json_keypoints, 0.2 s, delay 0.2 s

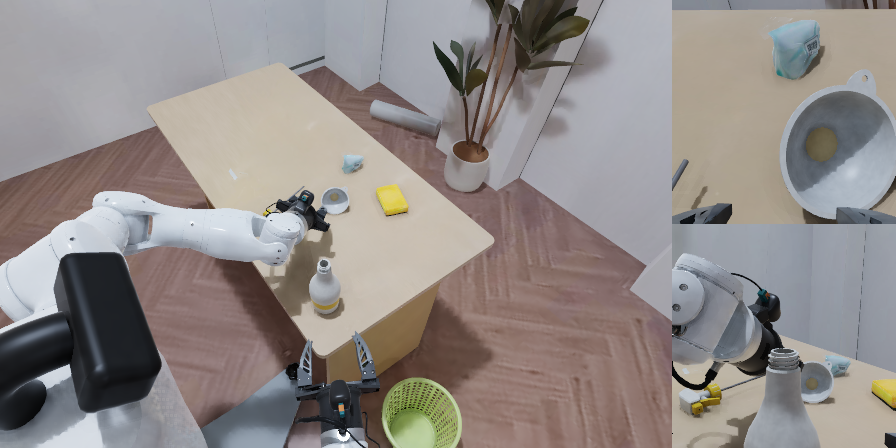R 321 39 173, 43 90 4, 90 -43 0, 84. L 506 443 85, 69 57 -45, 54 -82 -21, 47. Camera 143 -251 922, 34 55 -76, 85 -53 0
{"right": {"points": [269.3, -68.8, 168.4, 274.0, 61.7, 172.5, 367.7, 17.1, 172.8]}, "left": {"points": [423.3, 374.5, 139.4, 523.7, 415.6, 78.3, 487.6, 470.2, 92.3]}}

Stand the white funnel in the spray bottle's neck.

{"right": {"points": [269.5, -68.7, 168.7, 273.8, 62.1, 172.7, 368.4, 17.1, 173.1]}, "left": {"points": [466.1, 410.7, 112.5, 560.7, 460.6, 52.6, 532.9, 501.1, 63.4]}}
